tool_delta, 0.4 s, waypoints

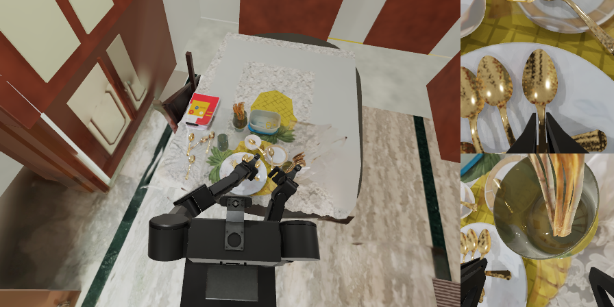R 271 1129 496, 5 80 60, 76 36 -55, 99. L 135 1216 583, 38 81 46, 75 2 -66, 9. Camera 1248, 1 87 49, 100 -1 0

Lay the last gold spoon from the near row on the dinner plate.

L496508503499499500515
